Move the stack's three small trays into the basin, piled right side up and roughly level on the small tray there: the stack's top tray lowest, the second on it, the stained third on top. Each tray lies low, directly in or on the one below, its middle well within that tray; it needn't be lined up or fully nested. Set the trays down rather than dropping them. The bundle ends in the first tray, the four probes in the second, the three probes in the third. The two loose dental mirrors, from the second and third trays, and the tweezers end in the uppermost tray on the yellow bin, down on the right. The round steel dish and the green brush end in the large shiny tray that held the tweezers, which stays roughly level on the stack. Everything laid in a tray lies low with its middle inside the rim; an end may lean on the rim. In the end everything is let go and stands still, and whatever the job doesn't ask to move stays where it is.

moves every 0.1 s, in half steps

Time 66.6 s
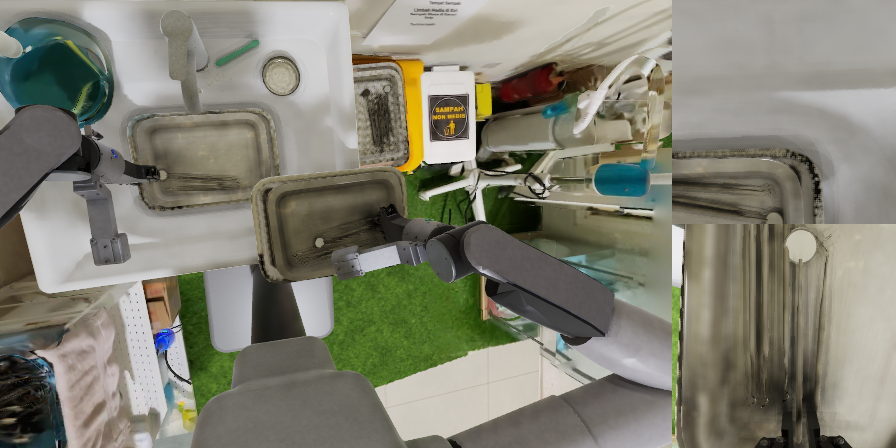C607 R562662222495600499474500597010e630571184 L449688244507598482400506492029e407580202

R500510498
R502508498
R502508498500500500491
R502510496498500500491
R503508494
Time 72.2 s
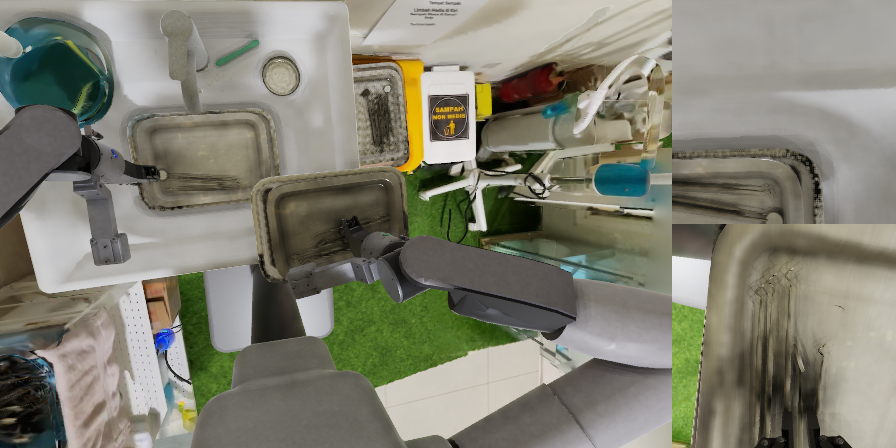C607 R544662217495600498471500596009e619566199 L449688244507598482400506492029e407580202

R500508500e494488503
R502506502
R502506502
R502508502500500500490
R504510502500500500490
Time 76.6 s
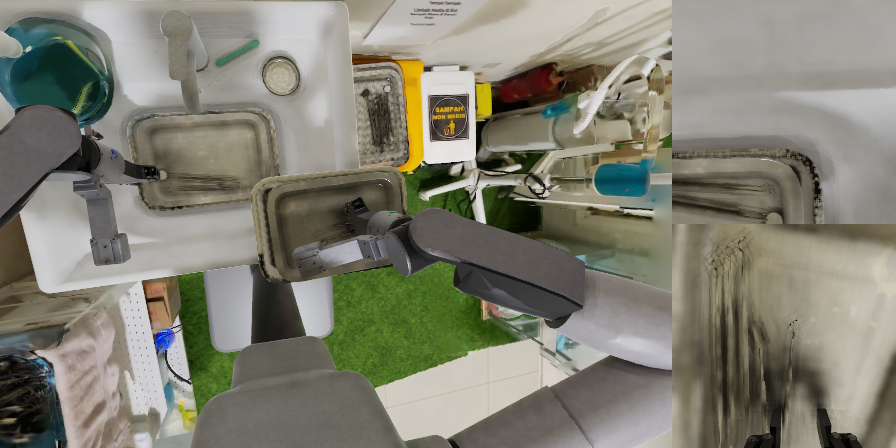C607 R547662225495600498471500596026e618563199 L449688244507598482400506492029e407580202

R498508516
R498508518e495512509
R505496511e504508499
R510486501
R508488499
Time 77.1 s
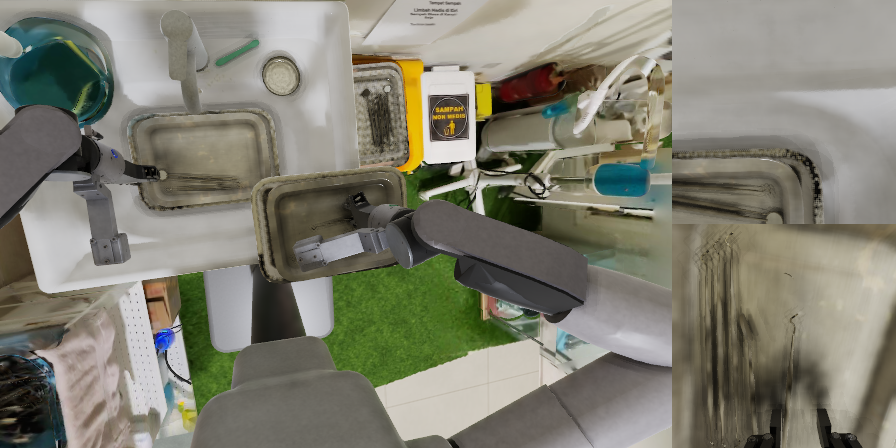C607 R547660227495600498471501596026e618564199 L449688244507598482400506492029e407580202

R514494498502500500487
R521500491500500500487
R524500489500502500491
R521500491
R521500493
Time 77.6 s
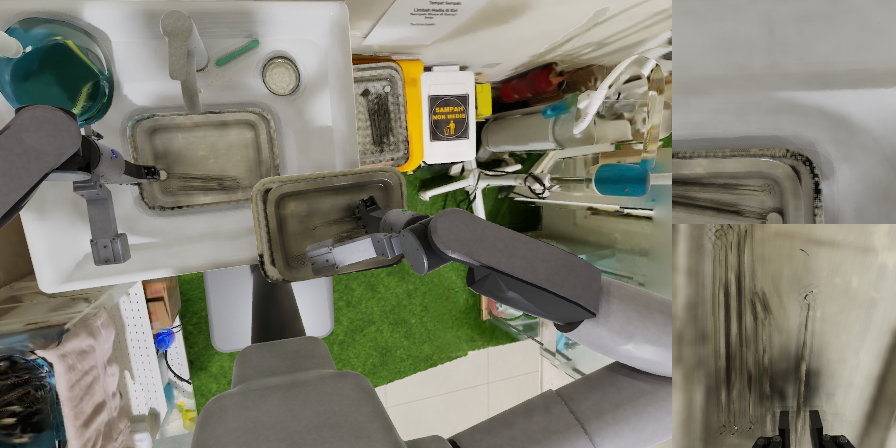C607 R552660225495600498472500596014e622564195 L449688244507598482400506492029e407580202

R519500492
R513500494
R511500495e514516486
R513500496e514516486
R511502493
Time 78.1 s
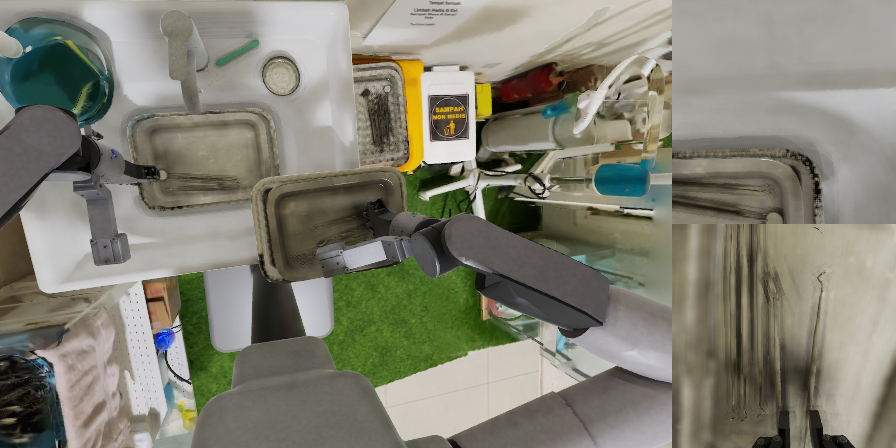C607 R555660224496600499472500596014e625566191 L449688244507598482400506492029e407580202

R511502493
R511500495
R509500495
R508500497
R506500497
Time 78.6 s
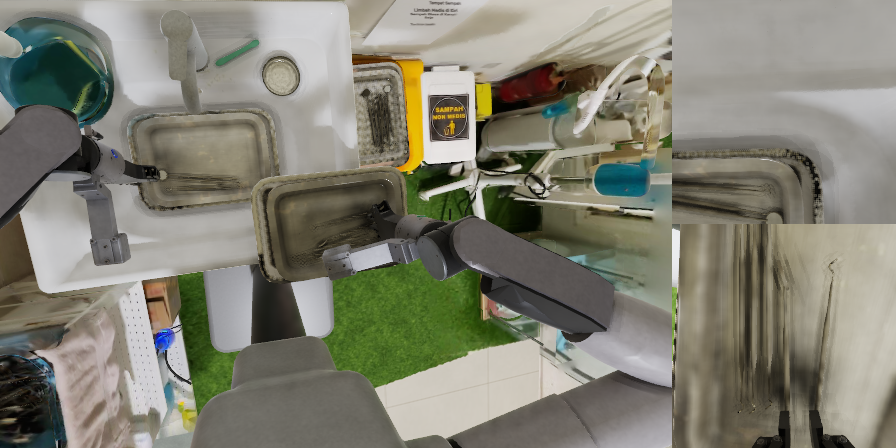C607 R558660223495600498472500596014e627567188 L449688244507598482400506492029e407580202

R506500497
R506502497
R506502497
R506500497
R506500497
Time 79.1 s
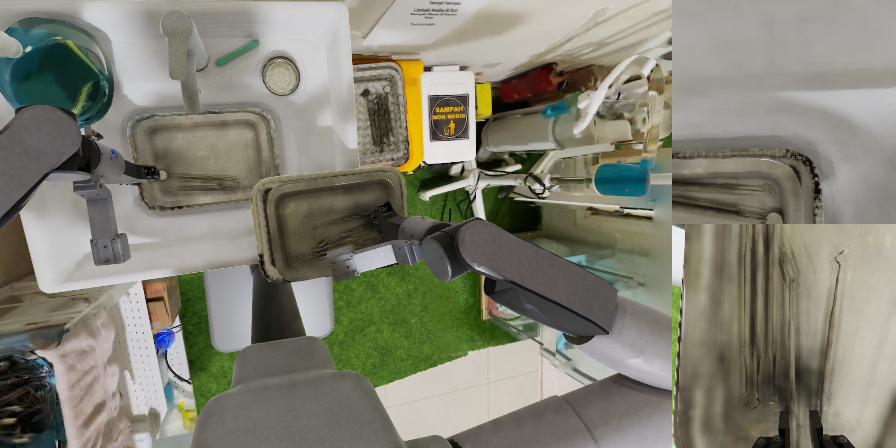C607 R559660223495600498472500596014e628568187 L449688244507598482400506492029e407580202

R506500497e507512491
R506500497e507514491
R504502497
R504502497
R504500497
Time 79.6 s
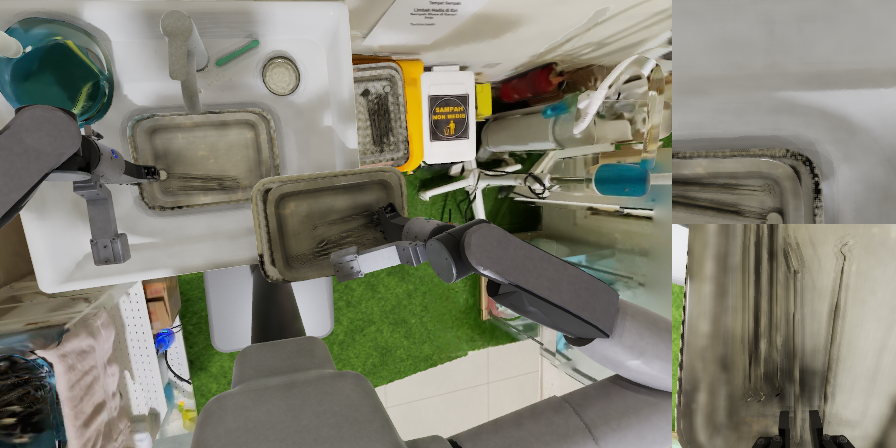C607 R561660222495600499472500596014e630569185 L449688244507598482400506492029e407580202

R502500496
hold
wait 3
R502508500
R500514500
R500512498
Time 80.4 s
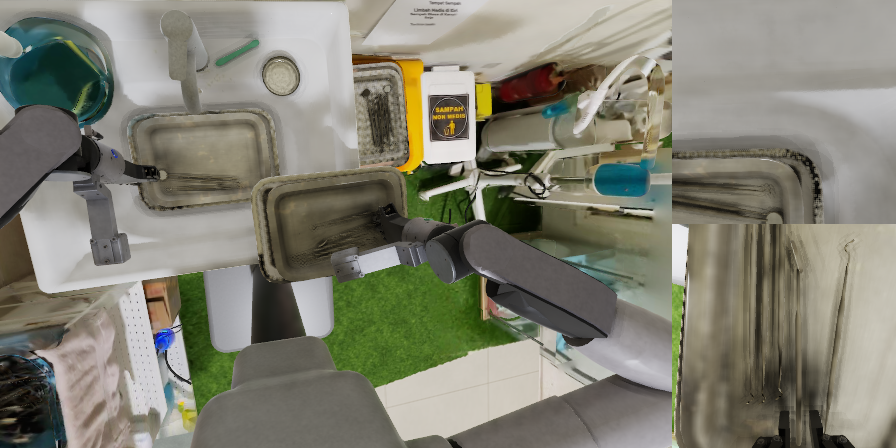C607 R561661222495600499472500596014e630570184 L449688244507598482400506492029e407580202

R500508498
R500510500
R502514500
R502512500
R502508500
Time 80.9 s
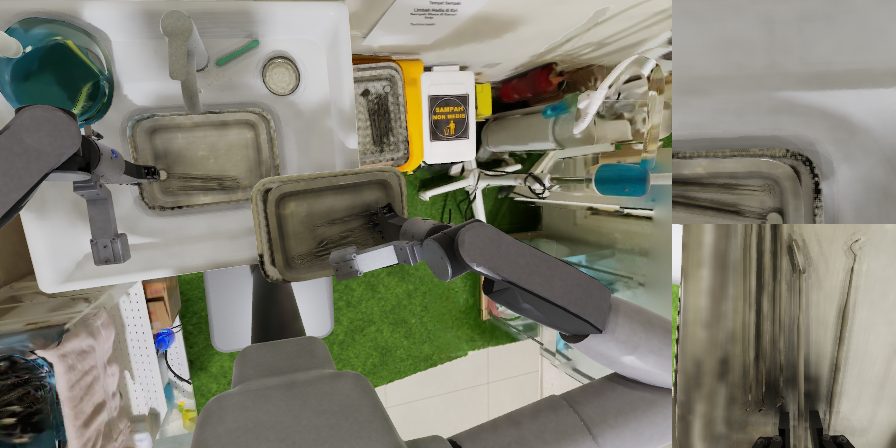C607 R561663222495600499472500596014e630570185 L449688244507598482400506492029e407580202

R500506500498500500486
R500506500500500500486
R500506500500500500494e502510500
R502504498
R502492500
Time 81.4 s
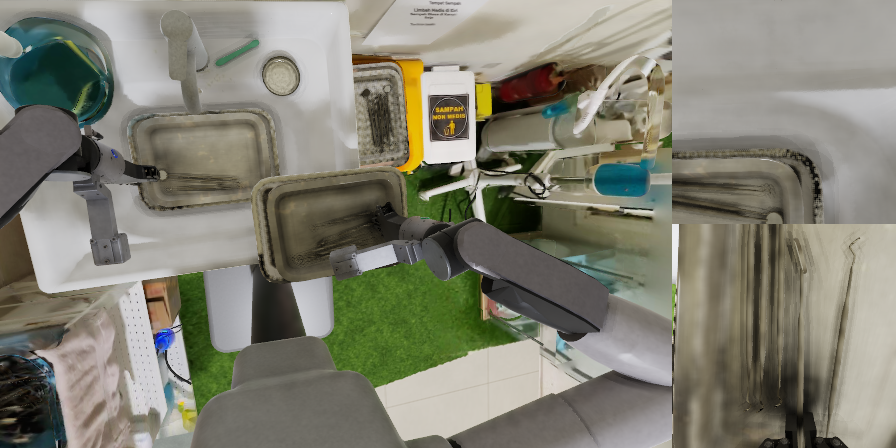C607 R561664222495600498471500596004e630571185 L449688244507598482400506492029e407580202

R503480504
R502472512
R500470514
R500468512
R500468512
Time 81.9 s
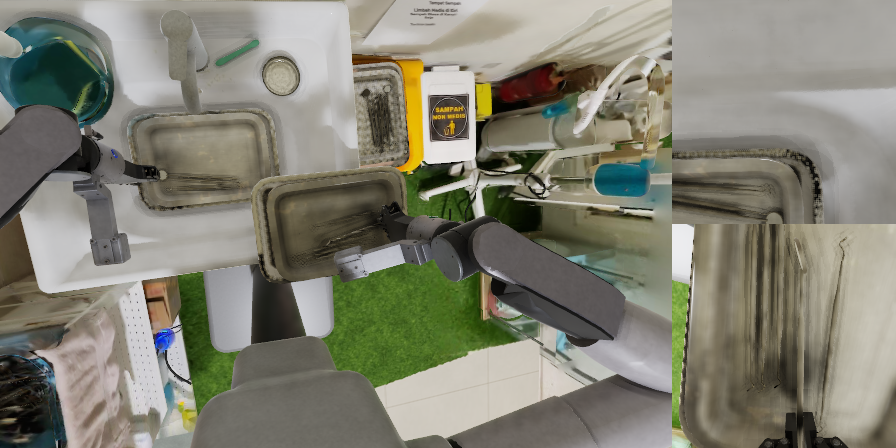C607 R562658223496600498471501596004e630570184 L449688244507598482400506492029e407580202

R502468514
R502470514
R501482510
R499492506e498486500
R500496502e498488500
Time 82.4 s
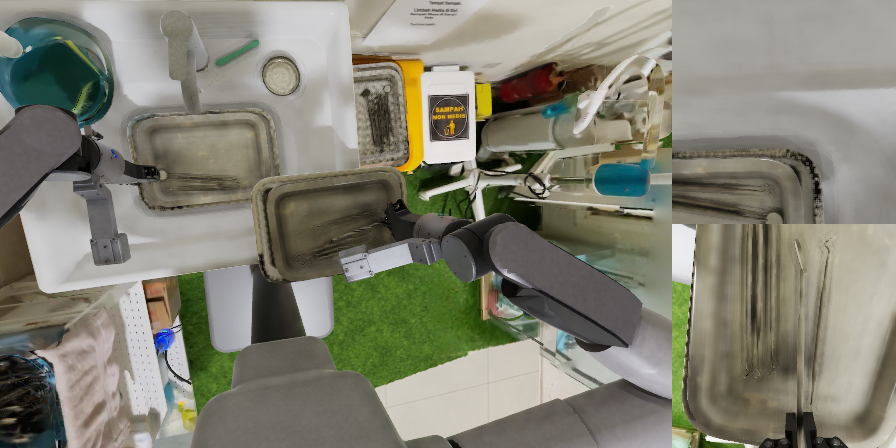C607 R562653224495600498472501596004e630568183 L449688244507598482400506492029e407580202

R501498504
hold
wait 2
R499500508500502500496
R498500514500506500496
R498500518500506500496
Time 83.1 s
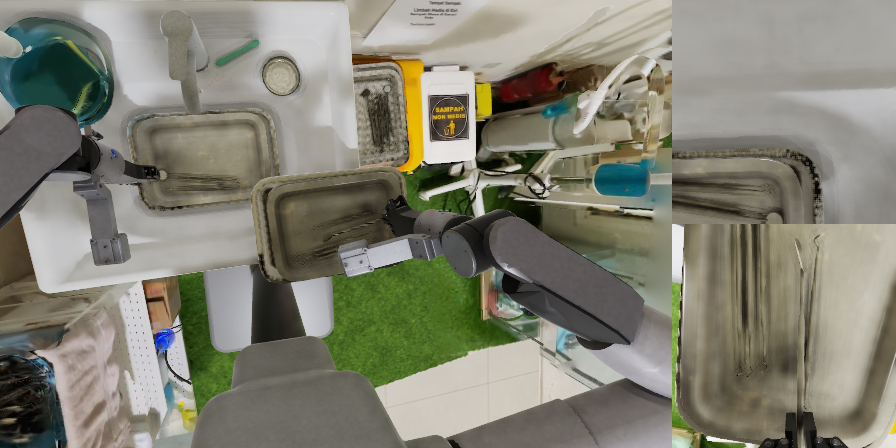C607 R562653226495600498474500596004e629567184 L449688244507598482400506492029e407580202

R498498516500506500496
R498498514
R496498514500504500496
R496500514
R498500512500504500496
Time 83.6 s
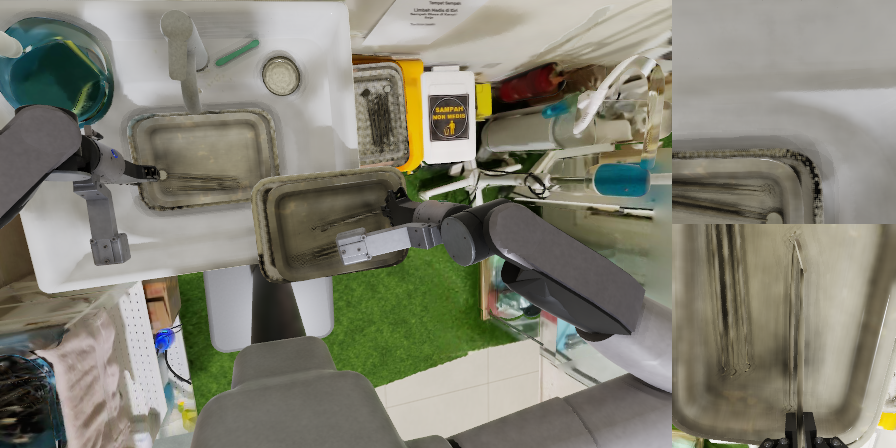C607 R561653230495600498477501597004e628566186 L449688244507598482400506492029e407580202

R499500510e493488505
R499498508500504500496e493486505
R501498508
R501498510
R499500508500504500496
